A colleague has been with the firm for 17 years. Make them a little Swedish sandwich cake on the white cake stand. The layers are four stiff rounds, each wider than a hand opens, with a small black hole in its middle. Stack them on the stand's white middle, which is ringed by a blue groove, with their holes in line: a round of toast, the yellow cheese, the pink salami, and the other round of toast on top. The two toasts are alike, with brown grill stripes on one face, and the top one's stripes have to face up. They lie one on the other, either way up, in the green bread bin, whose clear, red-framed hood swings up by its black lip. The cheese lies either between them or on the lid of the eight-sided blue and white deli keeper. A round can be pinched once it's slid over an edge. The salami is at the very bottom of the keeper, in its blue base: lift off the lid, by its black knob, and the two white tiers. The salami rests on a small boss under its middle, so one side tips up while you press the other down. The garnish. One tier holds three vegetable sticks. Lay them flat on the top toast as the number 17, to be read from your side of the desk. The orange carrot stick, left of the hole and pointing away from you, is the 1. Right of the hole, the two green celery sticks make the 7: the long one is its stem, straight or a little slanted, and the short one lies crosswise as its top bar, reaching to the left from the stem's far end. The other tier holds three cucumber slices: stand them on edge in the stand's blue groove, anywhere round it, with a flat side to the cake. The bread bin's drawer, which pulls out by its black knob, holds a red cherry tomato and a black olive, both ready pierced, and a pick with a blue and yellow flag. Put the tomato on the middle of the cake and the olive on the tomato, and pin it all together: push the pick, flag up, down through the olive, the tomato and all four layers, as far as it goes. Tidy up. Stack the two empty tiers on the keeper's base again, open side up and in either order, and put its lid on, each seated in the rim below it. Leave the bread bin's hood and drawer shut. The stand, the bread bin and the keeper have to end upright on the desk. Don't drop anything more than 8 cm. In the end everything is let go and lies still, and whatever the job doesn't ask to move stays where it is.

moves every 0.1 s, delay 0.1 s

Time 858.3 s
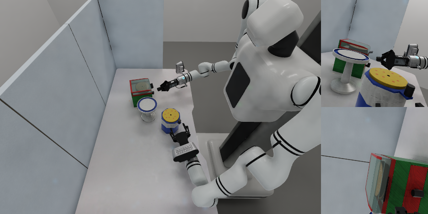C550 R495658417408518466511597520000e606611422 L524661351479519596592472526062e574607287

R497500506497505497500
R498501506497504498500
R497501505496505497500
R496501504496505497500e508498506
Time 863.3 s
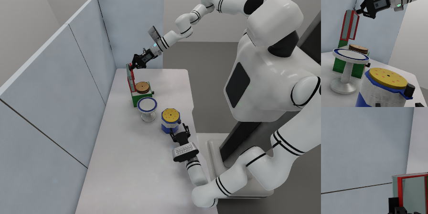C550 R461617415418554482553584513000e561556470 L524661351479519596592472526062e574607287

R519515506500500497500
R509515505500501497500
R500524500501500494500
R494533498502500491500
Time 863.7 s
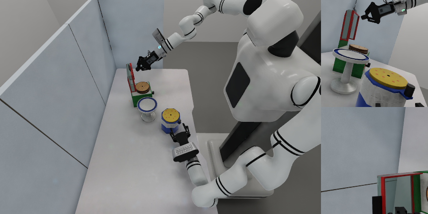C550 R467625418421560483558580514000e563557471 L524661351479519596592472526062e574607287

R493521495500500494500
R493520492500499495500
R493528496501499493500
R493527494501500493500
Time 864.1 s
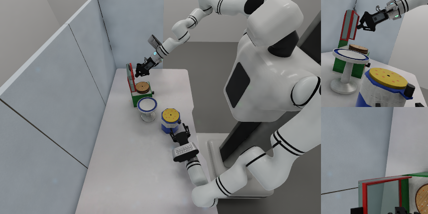C550 R464635417427566484565575515000e558557467 L524661351479519596592472526062e574607287

R494514493500500496500
R496512493500499496500
R496514497500500496500
R496513496500500497500
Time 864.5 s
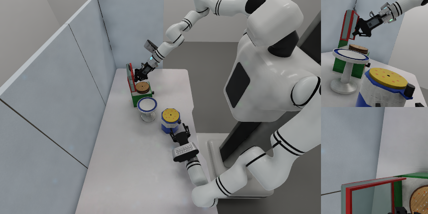C550 R462642417432572485570570517000e553557463 L524661351479519596592472526062e574607287

R498511495500499497500
R498509496
R498507497500500498500
R500507497
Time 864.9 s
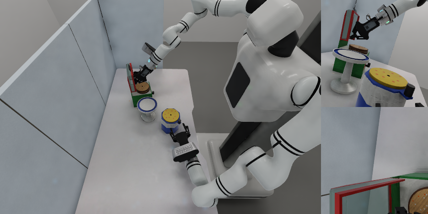C550 R461646416434574486572567517000e550558460 L524661351479519596592472526062e574607287

R499506496500500498500
R499506497
R498505497499500498500
R499505498
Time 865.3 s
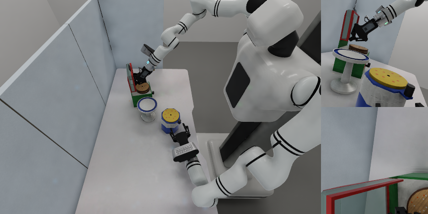C550 R460649416436576486574565517000e548558458 L524661351479519596592472526062e574607287

R500502498
R501501497
R501501498
R501501498
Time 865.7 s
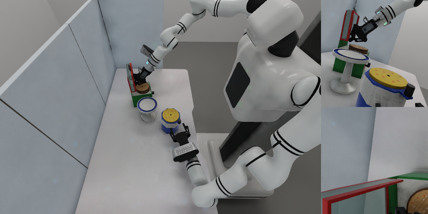C550 R460650416437576486574565517000e547558457 L524661351479519596592472526062e574607287

hold
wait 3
R498505500
R495510500
R496510499
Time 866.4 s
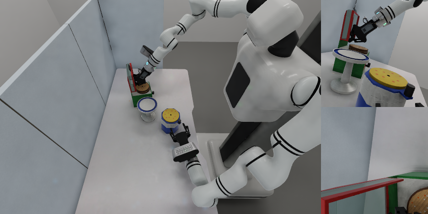C550 R459651415437576486574565517000e547559456 L524661351479519596592472526062e574607287

R498507498
R499503498
R501501500
R507500501
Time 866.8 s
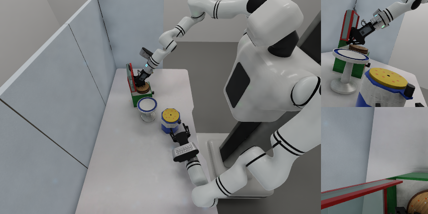C550 R458653415437576485574565517000e547561455 L524661351479519596592472526062e574607287

R513500503
R515501507
R516502508
R513502507
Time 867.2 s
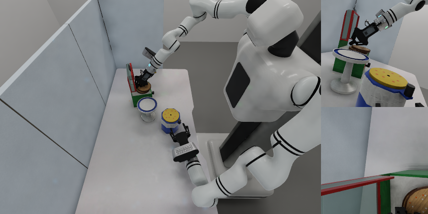C550 R463653415437576485574565517000e549561458 L524661351479519596592472526062e574607287

R510502506
R506502505
R503502504
R501489504
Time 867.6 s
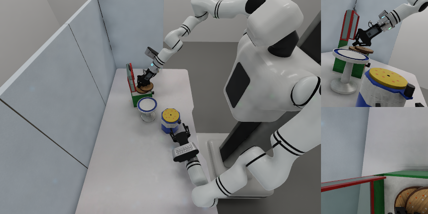C550 R466653416437576485574565517000e552561461 L524661351479519596592472526062e574607287

R500476503
R497479501
R497491500e501499501
Re502504501
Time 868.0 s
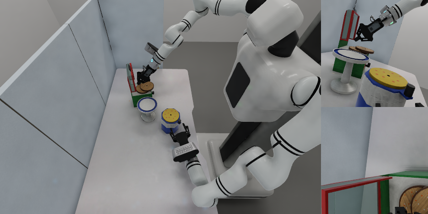C550 R466647417437576486574565517000e552557462 L524661351479519596592472526062e574607287

hold
hold
hold
hold
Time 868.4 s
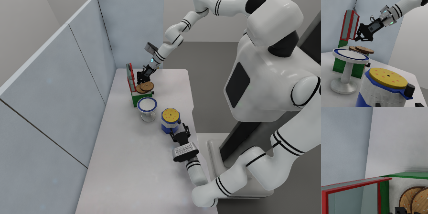C550 R466647417437576486575564517000e554559463 L524661351479519596592472526062e574607287

R513498502499500508525
R526496505497500516525
R538504513497500517519
R539504515497501516500
R539503511496501516500
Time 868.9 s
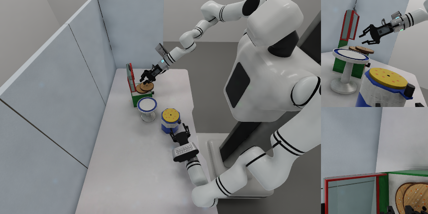C550 R475644418422560482558580514024e574574469 L524661351479519596592472526062e574607287

R539503510496501517500
R537505509496501516500
R535508508496502514500
R525517504496501513500
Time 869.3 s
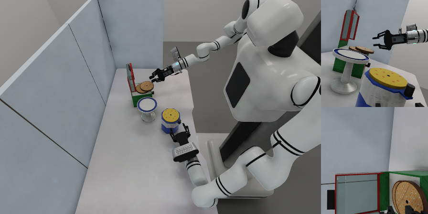C550 R488642422409536479535593511024e608594458 L524661351479519596592472526062e574607287

R516524500494501513500
R507524492492501511500
R499516489493501509500
R495508492496500507500
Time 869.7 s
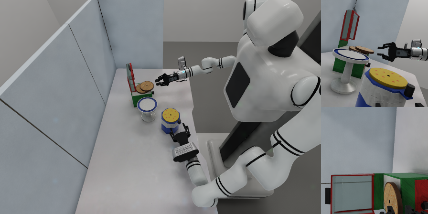C550 R493651424404520479519598507024e617607428 L524661351479519596592472526062e574607287

R493504495497500504500e487503505
R491502496e490501511
R494502501
R495501501
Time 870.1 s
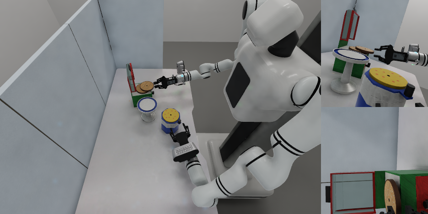C550 R491653422403514478513599503024e612609427 L524661351479519596592472526062e574607287

R494501499
R494501499
R494501500e495500509
R494501500e495499510
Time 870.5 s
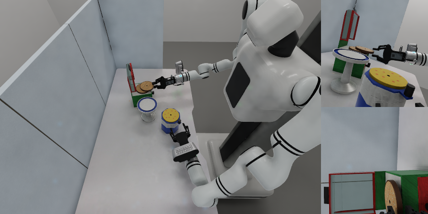C550 R488653421403514478513599503024e610609428 L524661351479519596592472526062e574607287

R495501502
R497501502
hold
hold
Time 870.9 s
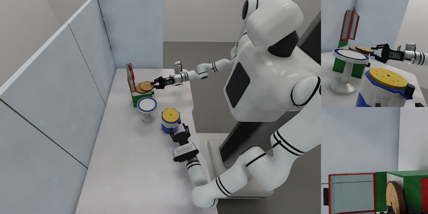C550 R487653421403514478513599503024e609609430 L524661351479519596592472526062e574607287

hold
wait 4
R500500500500500501476
R500500500500500501476
R499499500500500500487
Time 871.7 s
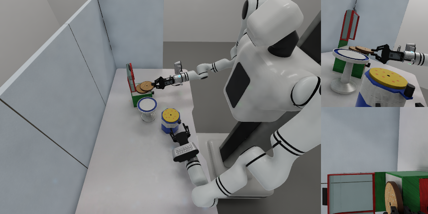C550 R487653421403513478513599504012e608609430 L524661351479519596592472526062e574607287

R500501500500500500490
R501502500500500500490
R501502500500500500490
R501502500
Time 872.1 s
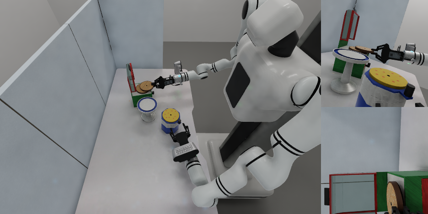C550 R486652421403513478512599503010e608609430 L524661351479519596592472526062e574607287

hold
R501489500
R501477499
R502476494501497501491
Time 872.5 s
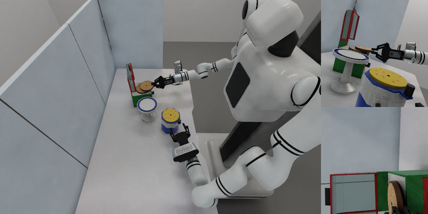C550 R487650421403514478513599503009e610609430 L524661351479519596592472526062e574607287

R504484490500494501492
R507491478500490502492
R509494468500487503492
R506495474500490503492e495497514
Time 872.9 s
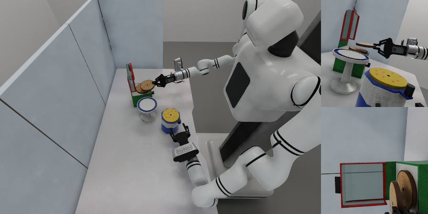C550 R489646414406513469512599504009e612607435 L524661351479519596592472526062e574607287

R505494475499490503492e492497514
R507495471498487503492
R507495471499488503492
R506495474499490503492
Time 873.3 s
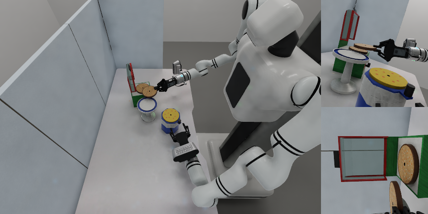C550 R492646403412510454509599505009e609606439 L524661351479519596592472526062e574607287

R505495475499490503492
R505495477499491502492
R503494484499494502492
R502499489500495502492
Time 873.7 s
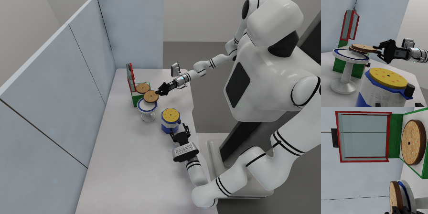C550 R494646395417509444507600505009e605606441 L524661351479519596592472526062e574607287

R502501490500496502492
R501498492499497502492
R500498495
R499500498
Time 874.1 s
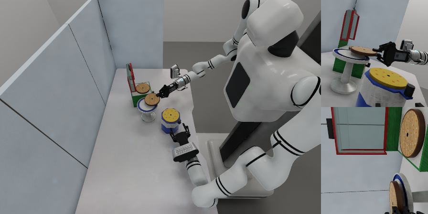C550 R496648392420508441506600506009e603607441 L524661351479519596592472526062e574607287

R498500498
R498499498
R499498498e494499503
R499500498e494499504
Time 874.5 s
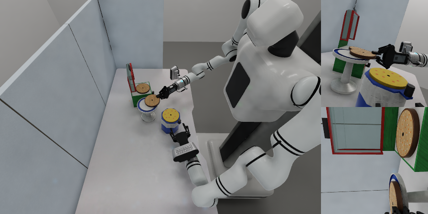C550 R496650392420508440506600506009e601607440 L524661351479519596592472526062e574607287

hold
hold
hold
hold
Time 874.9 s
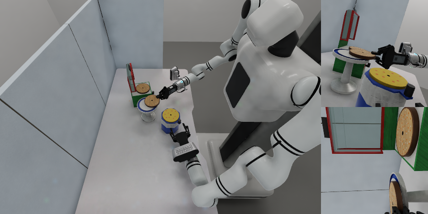C550 R495650391420507440505600505009e600607440 L524661351479519596592472526062e574607287

hold
R500499500500500500521
R500499500500500500521
R500498500500500500517
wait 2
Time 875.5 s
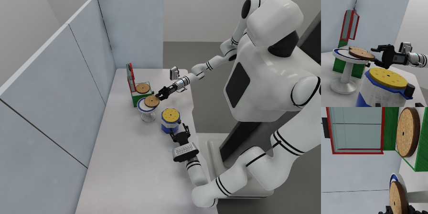C550 R495650391420507440505600505028e600607441 L524661351479519596592472526062e574607287

hold
hold
R508500505
R515500511
R512500510
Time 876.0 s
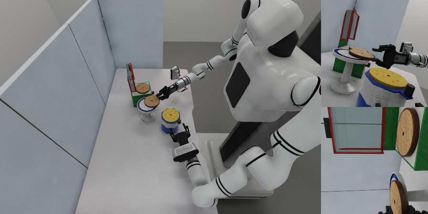C550 R497650393420507440505600505028e601606441 L524661351479519596592472526062e574607287

R506499505
R502494500
R501492500
R500493500
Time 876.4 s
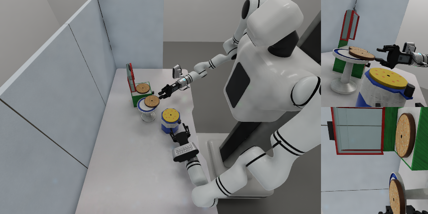C550 R499649394420507440505600505028e604606443 L524661351479519596592472526062e574607287

R499497500
R496498497
R493499495
R490499492
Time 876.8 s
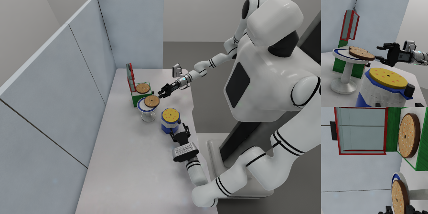C550 R499647394420508441506600505028e605605443 L524661351479519596592472526062e574607287

R489499491
R490499493
R494498496
R495499497
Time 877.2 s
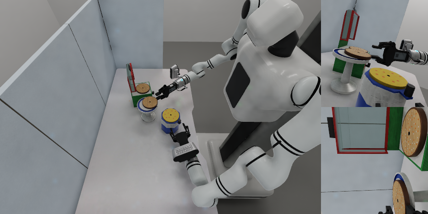C550 R495647391420508440506600505028e602606442 L524661351479519596592472526062e574607287

R494499497
R494499496e492500502
R494499496e492500502
R494499498
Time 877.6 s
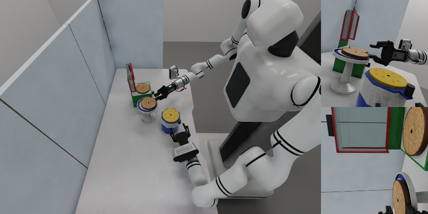C550 R494647390420507440505600505028e600606442 L524661351479519596592472526062e574607287

R494499498
R496499499
R498499499
R498499500
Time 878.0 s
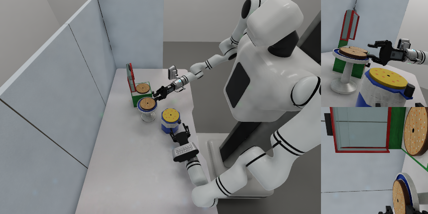C550 R492647389420508440505600506028e599606442 L524661351479519596592472526062e574607287

R498498500
R498498501
R499499501
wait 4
R499499499
R499499499
hold
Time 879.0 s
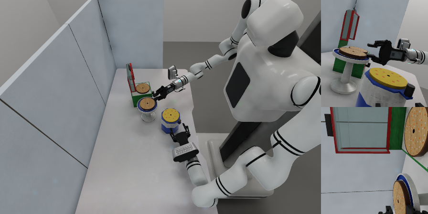C550 R492647389420507440505600505028e599606442 L524661351479519596592472526062e574607287

hold
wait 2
R505498502500499500471
R510495505500499500471
R510498504502499498483
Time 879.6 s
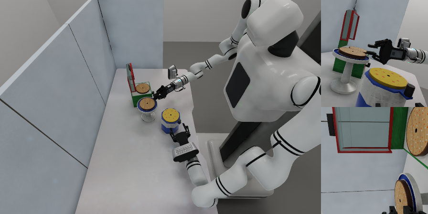C550 R493646389420507440505600505008e599606443 L524661351479519596592472526062e574607287

R507502500503499497500
R508503488507496494500
R510504478511493491500
R511503475514492490500
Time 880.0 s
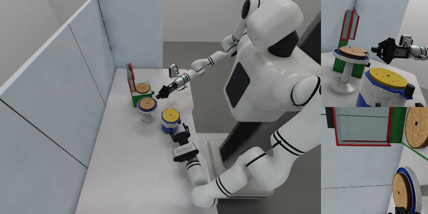C550 R496645385424516437512599511000e601602449 L524661351479519596592472526062e574607287

R511504476515492489500
R511503475516491489500
R508503476516491490500
R506502477516491490500
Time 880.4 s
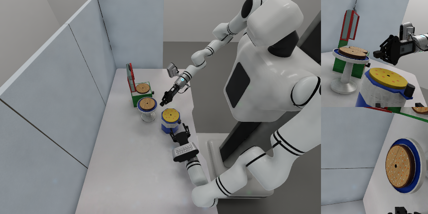C550 R502647373437541434526591531000e588591462 L524661351479519596592472526062e574607287

R506502475516491490500
R503501476514492492500
R502499478511493494500
R503500482509494494500
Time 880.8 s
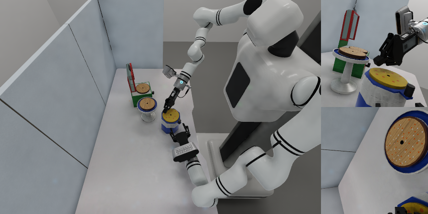C550 R506650363452562438535578551000e558574461 L524661351479519596592472526062e574607287

R501499489505496497500
R499499492504497498500
R502504494505498496500
R501501491504498497500e487491486
